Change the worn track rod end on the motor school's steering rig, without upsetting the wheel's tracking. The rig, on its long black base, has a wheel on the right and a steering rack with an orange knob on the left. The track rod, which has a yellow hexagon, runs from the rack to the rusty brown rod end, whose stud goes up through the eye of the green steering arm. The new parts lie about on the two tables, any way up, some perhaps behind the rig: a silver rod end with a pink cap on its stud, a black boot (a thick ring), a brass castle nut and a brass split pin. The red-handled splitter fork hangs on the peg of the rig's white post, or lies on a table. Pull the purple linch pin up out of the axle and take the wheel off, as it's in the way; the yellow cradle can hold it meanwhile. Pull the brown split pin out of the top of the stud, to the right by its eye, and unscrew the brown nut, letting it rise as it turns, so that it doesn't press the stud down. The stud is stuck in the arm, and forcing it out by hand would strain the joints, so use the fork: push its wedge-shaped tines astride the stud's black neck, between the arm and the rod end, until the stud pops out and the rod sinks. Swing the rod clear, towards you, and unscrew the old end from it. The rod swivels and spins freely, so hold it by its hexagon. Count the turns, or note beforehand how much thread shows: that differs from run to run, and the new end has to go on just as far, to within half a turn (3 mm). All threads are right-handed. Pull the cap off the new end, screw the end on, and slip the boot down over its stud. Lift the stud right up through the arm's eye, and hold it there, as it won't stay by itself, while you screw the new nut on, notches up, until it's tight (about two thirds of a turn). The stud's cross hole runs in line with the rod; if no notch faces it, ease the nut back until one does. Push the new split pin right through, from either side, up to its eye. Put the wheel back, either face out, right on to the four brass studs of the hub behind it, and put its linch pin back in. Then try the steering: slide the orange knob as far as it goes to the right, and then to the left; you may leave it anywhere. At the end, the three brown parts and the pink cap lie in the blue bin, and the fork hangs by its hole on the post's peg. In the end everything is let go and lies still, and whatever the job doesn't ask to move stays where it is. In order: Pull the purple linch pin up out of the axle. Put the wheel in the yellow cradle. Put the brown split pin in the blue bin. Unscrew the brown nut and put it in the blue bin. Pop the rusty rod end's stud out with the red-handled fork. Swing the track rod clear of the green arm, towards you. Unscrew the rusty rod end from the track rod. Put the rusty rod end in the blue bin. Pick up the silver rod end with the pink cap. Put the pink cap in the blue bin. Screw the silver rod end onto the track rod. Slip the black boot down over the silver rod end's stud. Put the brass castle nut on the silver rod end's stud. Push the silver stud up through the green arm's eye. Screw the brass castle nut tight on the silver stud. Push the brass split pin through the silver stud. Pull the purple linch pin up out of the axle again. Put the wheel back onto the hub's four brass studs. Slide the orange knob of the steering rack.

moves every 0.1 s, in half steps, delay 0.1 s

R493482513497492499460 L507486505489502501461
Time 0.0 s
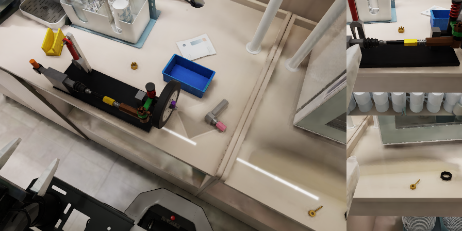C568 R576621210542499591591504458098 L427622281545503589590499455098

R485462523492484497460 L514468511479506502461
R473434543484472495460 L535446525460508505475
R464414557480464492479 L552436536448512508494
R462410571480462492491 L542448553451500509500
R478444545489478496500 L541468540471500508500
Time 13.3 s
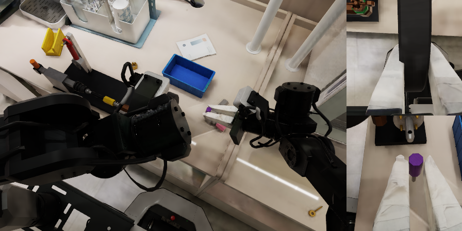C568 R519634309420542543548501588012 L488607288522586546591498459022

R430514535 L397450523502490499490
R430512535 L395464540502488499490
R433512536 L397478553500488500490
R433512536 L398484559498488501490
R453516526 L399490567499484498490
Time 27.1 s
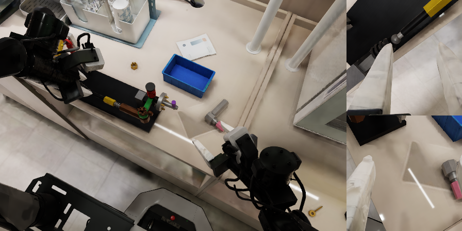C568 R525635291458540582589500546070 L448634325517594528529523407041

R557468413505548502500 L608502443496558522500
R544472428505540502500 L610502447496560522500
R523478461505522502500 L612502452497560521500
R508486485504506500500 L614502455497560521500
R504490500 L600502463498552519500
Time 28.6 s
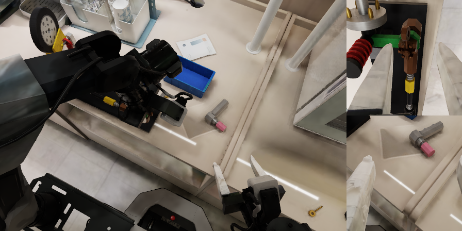C568 R533631277481537591598500520070 L485635308507599515457516411041

L496530513503500501487
L495542512501500502492
L496544509
L497536504
L496526502
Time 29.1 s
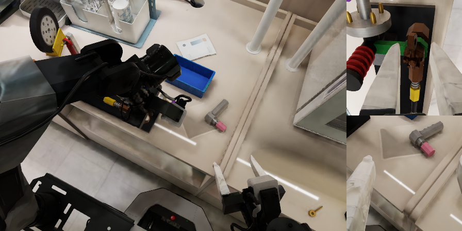C568 R533631277481537591598500520070 L485642311508598517457519412028

L496514502498500501472
L496508502498500501472
L498504501498498501485
L500504500498498501495
L500506500500500500495
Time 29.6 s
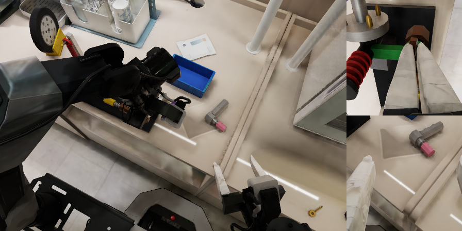C568 R533631277481537591598500520070 L485643311508598517456518412006

L497506499498500501495
L500504500
L498504501
hold
hold
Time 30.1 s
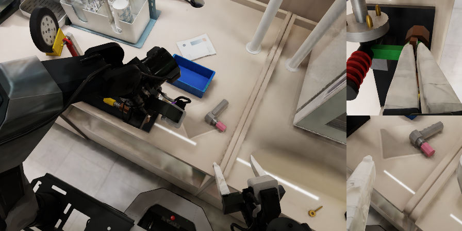C568 R533631277481537591598500520070 L485643311508598516457518412006

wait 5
L512502494
L523502488
L541500479
L559500470
L566500466501506497495
L564500463498506496495
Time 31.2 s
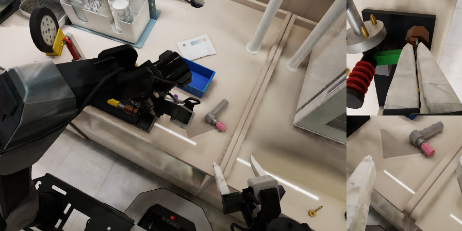C568 R533631277481537591598500520070 L489643310502598519460518410006

L562494464495508491495
L530486480500506496495
L507446501
L509412509505498493495
L520430553512478483495
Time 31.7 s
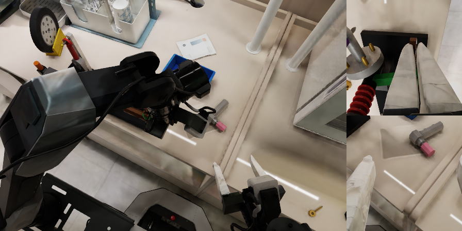C568 R533631277481537591598500520070 L496639305505599515457516411005

L527464592516458474495
L525498615516450474495
L524508618518448473495
L526514617520450472495
L524520613519452475495
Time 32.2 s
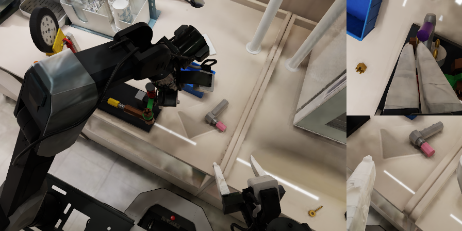C568 R533631277481537591598500520070 L502640331515594532501532405005

L524528609517452476495
L525532606517452476495
L526538604517454476495
L526542604517456476495
L519550573512470483495
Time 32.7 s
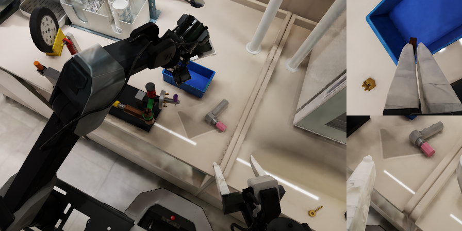C568 R533631277481537591598500520070 L507652357513586550546539420005

L514554545508484489495
L512552514506494495495
L512550501
L508532494502500499514
L506514495501500497513
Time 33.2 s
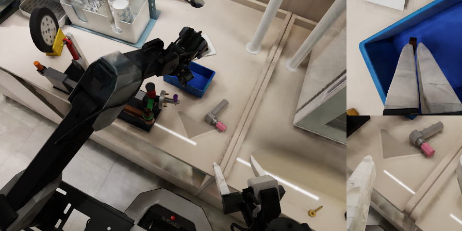C568 R533630277481537591598500520070 L507668363512584553554540426007

L510488497503502496510
L513474498
L512436501
L511404504
L511400504506502495500
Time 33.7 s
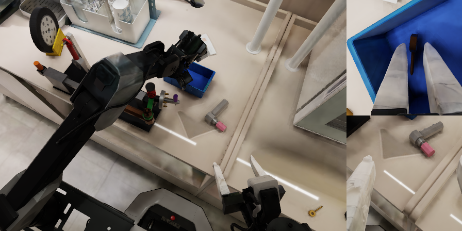C568 R533630277481537591598500520070 L507665362510585552553539425017

L513410504505502493500
L509444500
L512468501504502495500
L505482497
L505482497
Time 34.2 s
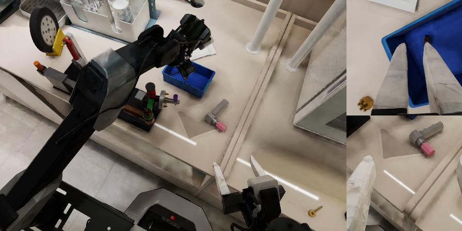C568 R533630277481537591598500520070 L508656363513584553554539426017

L505480497
L508478498
L506482499
L504488500
L502494499
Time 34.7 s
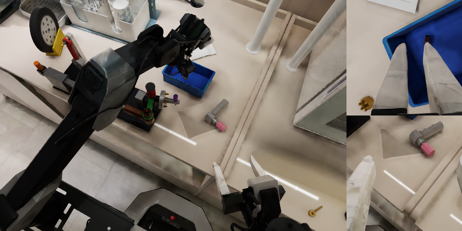C568 R533630277481537591598500520070 L508654363513583554554540426017

hold
hold
hold
hold
hold
L488486486498502501528
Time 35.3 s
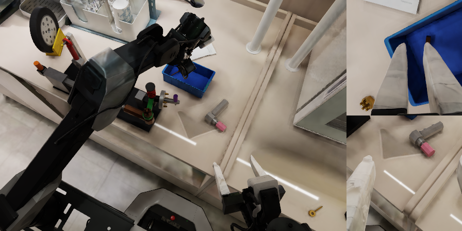C568 R533630277481537591598500520070 L508653363514583554554540426017

L477470472499504503528
L459440449498506505516
L447424435499510507500
L442418426498516510500
L439420423497518513500
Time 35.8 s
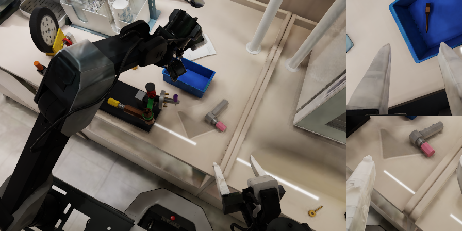C568 R533630277481537591598500520070 L498641352513584552546542422044

L438426422497524515500
L440428421496528518500
L439430419492534520500
L439432419491538522500
L440434421492542524500
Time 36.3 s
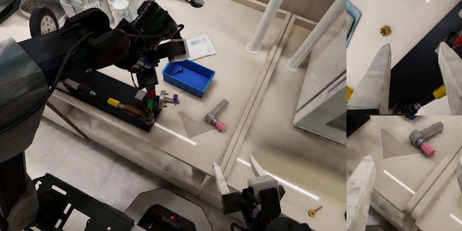C568 R533630277481537591598500520070 L483624333511589544515543411044

L442438422492548524500
L448444423490552525500
L451448426490554525500
L459460433489556523500
L465468439489558522500
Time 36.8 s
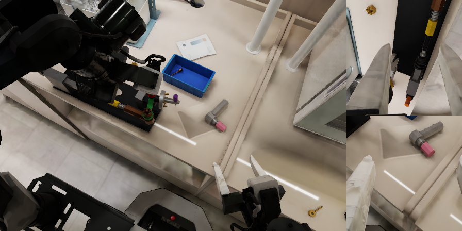C568 R533630277481537591598500520070 L470612314507595531462532413044

L471480447488558520500
L476488454485558519500
L485502461484558517500
L491510469485558514500
L500530482483558515500
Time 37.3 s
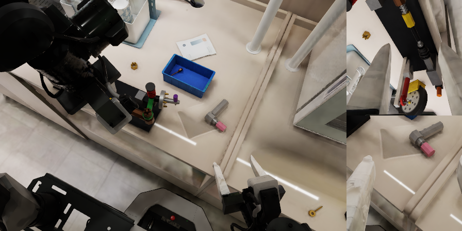C568 R533630277481537591598500520070 L465609303505598517418513445044

L506542490482558514500
L525566510483554511500
L540582525482548509500
L551592544486534507500
L557594554489522505500
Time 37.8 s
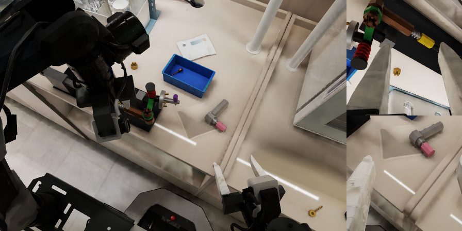C568 R533630277481537591598500520070 L472624306501600502401501487044

L549574547495512503500
L537556537496506502500
L519528520
L509508509
L501500502
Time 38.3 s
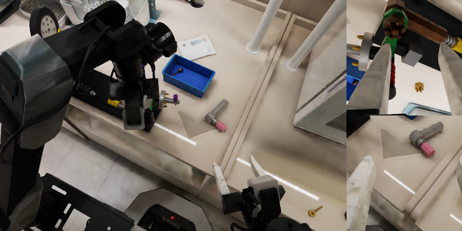C568 R533630277481537591598500520070 L479636313499600499400499493044

hold
hold
hold
L506508499500496500491
L512518496500490500491
L517532494500486500495
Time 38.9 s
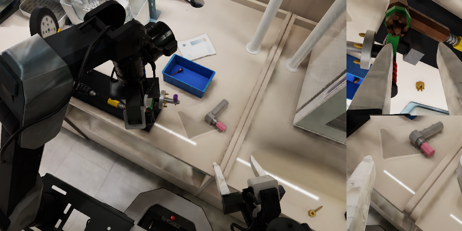C568 R533630277481537591598500520070 L480637314500600500401500489036

L521542492500484500500
L514542493501492502500
L506538495
L500528496
L498520496
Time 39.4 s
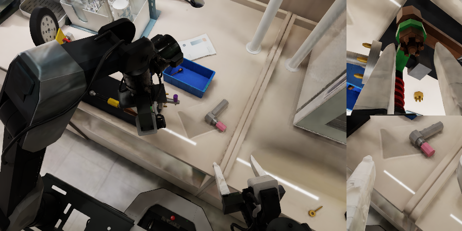C568 R533630277481537591598500520070 L483645313500600501401500483036

L499510498498498501464
L501504497498498501464
L500502500500498500477
L499504498501500502479
L499502498501500502479
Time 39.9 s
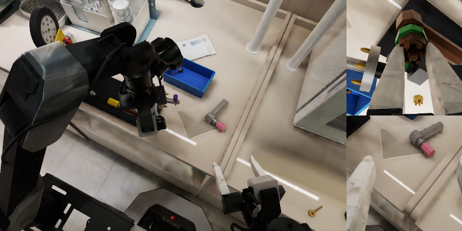C568 R533630277481537591598500520070 L483646313500600501402500483021

L499502498499500503479
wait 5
L493500504
L485500505
L479498508500484500490
L473498509500468500490
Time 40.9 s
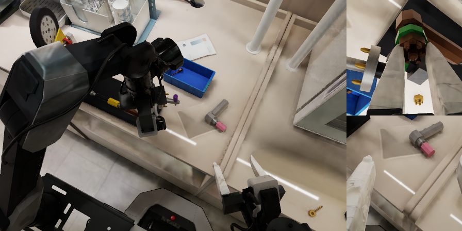C568 R533630277481537591598500520070 L483646313501600501402501480021

L475498508500432500490
L485498505500404500490
L493498504500398500490
L493498504500400500490
L493498504500400500490
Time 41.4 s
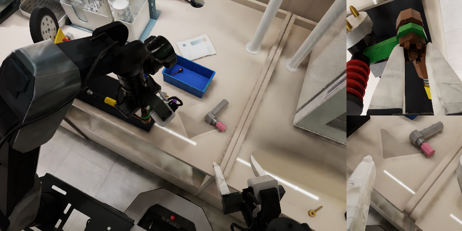C568 R533630277481537591598500520070 L480646314500600500445500416021

L493498504500398500490
L496498505501398502490
L496498502501400502490
L497498504501400502490
L496498505503400501490
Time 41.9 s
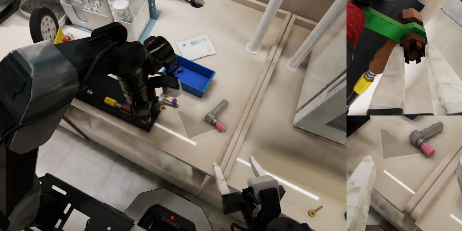C568 R533630277481537591598500520070 L480645313500600499536499407021

L496496506503400501490
L497496508503400501490
L497496508503398501490
L496500509501398502490
L496500509501400502490
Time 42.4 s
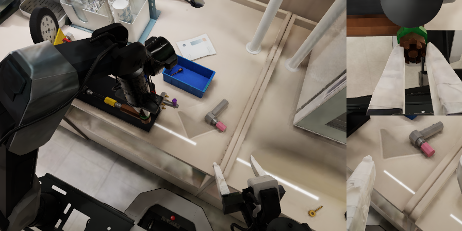C568 R533630277481537591598500520070 L480645312501600498597499474021

L494498510504400503490
L494498510504398503490
L493498508502400504490
L495498507501400502490
L495498507501398502490
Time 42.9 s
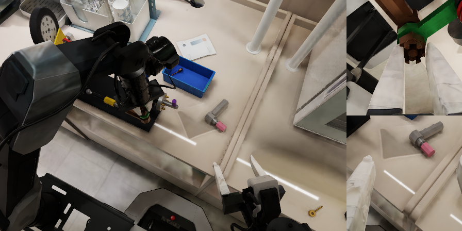C568 R533630277481537591598500520070 L480645313501600499578500562021

L495496507503398501490
L492496506501398502490
L493494508501400502490
L490494507501400502490
L492490506501408502490
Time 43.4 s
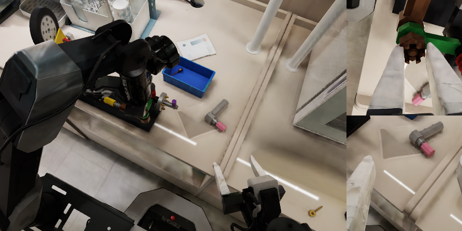C568 R533630277481537591598500520070 L481644313501600500496500600021

L491488505500418500490
L493484504500454500490
L493482504500486500490
L493486504
L492492502
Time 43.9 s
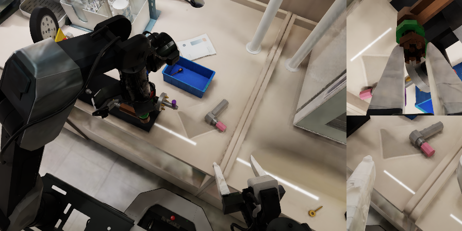C568 R533630277481537591598500520070 L480642314500600500461500592021

L493494504
L495494503
L495494503
L494494501
L495494503
L495496503
L496496500
hold
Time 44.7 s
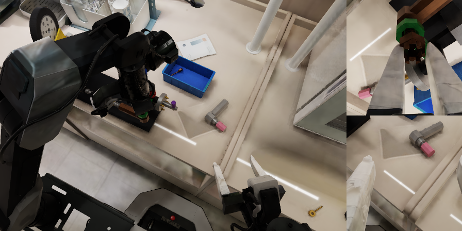C568 R533630277481537591598500520070 L480642314500600500460500592021

hold
hold
L504504500
L504504500
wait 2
L502486499
L502472499
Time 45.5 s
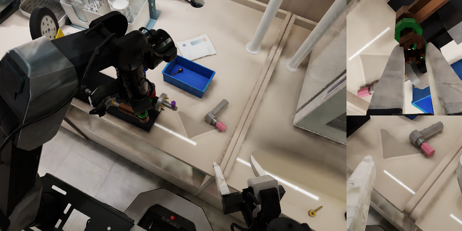C568 R533630277481537591598500520070 L479641314500600500460500592021

L503472501
L505482504
L500462500504518494490
L498436496506536490490
L512440510511550486490
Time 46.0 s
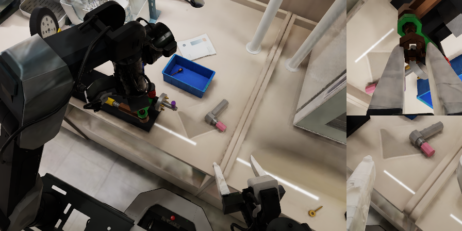C568 R533630277481537591598500520070 L478633313501600500472500596021

L525454523515558481490
L533478530517560485490
L535488534518560486490
L540496538518562486490
L542502539519560488490
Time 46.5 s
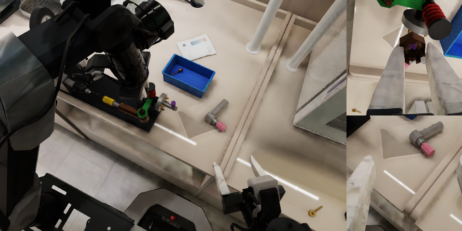C568 R533630277481537591598500520070 L485626319516598508527488595021

L544508543522560491490
L546512542524560490490
L547516544525560492490
L544522543526558494490
L548528545527558495490
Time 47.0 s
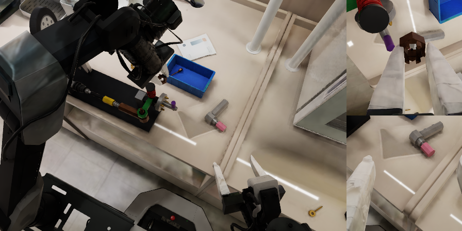C568 R533630277481537591598500520070 L496629329529594517571467562021

L549530547529558496490
L552536550532556497490
L552540550532554497490
L556548552531554500490
L560552557534554501490
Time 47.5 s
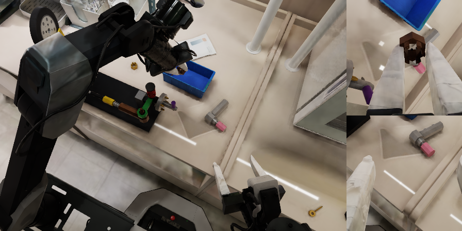C568 R533630277481537591598500520070 L509638341541588524590457508021

L567566560534550501490
L570574559532544502490
L553584543521528501490
L535588529511514499490
L516582510504506500490
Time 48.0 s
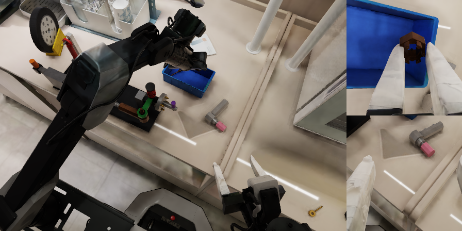C568 R533630277481537591598500520070 L521657353547583529587460471021

L508576503
L503556496500502500514
L503538496500502500513
L504510498500502500511
L506494499
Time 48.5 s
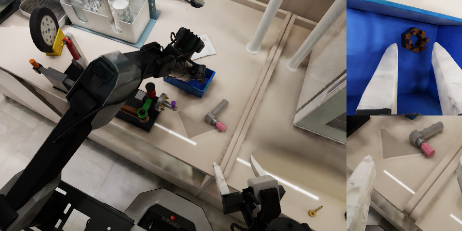C568 R533630277481537591598500520070 L522669354547583529587461471033

L504456503
L505424504
L505418504
L507424505504502495500
L505458502
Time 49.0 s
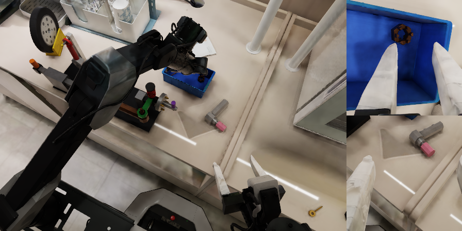C568 R533630277481537591598500520070 L522656353547584528587461470033

L504482503
hold
hold
hold
hold
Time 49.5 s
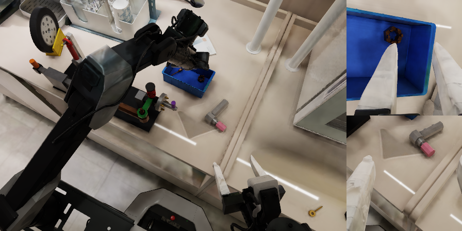C568 R533630277481537591598500520070 L522653354548583529587460469033

L473496500506500499517
L445492499512500501517
L407482493515498503509
L389470494521496505500
L381472491521496505500
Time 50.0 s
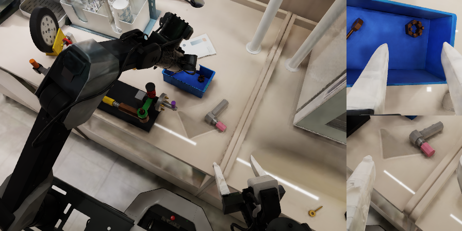C568 R533630277481537591598500520070 L509652353547580537587465465049

L383474490521498505500
L382476493521496505500
L382476493520496503500
L382476493521496503500
L384476492521498503500
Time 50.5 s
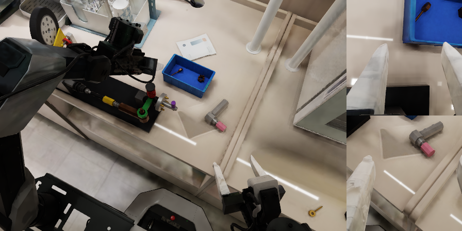C568 R533630277481537591598500520070 L481646352544574552588476460049

L385476491521498505500
L385474494521496505500
L385474494521496503500
L383474494521496503500
L382476493521496503500
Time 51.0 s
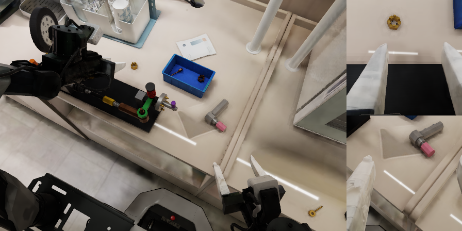C568 R533630277481537591598500520070 L454640351541564564589487456049

L383474494521496503500
L382476493521496503500
L383476494521494503500
L399480495517494503500
L415482496515494503500
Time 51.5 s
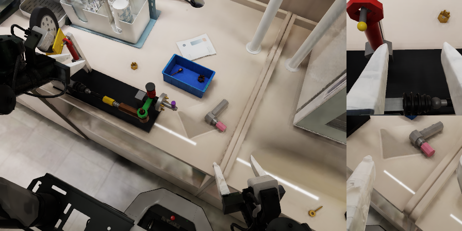C568 R533630277481537591598500520070 L428635349539553575589497455049

L453488499510496502500
L479494499
hold
hold
hold
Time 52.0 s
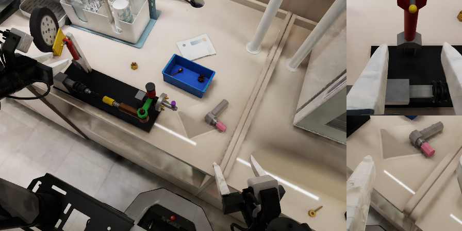C568 R533630277481537591598500520070 L422634349537550578590499457049

hold
L507510510498502501485
L512522519496502502485
L519540533495500503491
L522550543493500504500
L524548542494502501500
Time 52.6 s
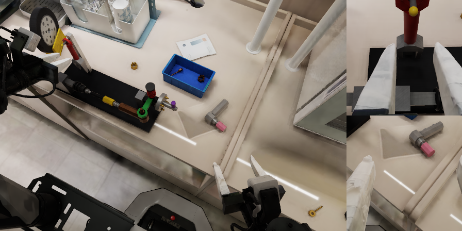C568 R533630277481537591598500520070 L424639354537553576590500456035

L522538538
L515524530
L512518523
L505508513500498500465
L501502506498498501465
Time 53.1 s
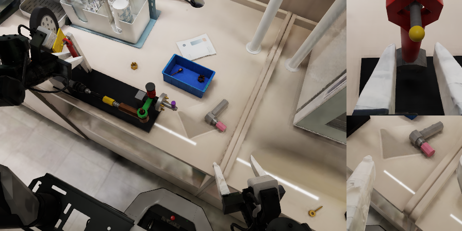C568 R533630277481537591598500520070 L427646360537554575590500456021

L502500504500500500479
L499500503500500500486
L501500502500500500486
L501498502500498500486
hold
hold
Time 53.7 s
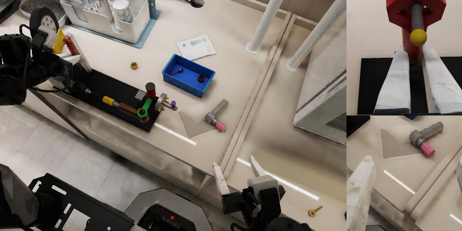C568 R533630277481537591598500520070 L427646360537555575590500456015

hold
hold
R477510516497502517510 L498494496
R455518530493504535510 L495488491
R430534547489506548506 L486486476
R416536556487506558500 L478486462
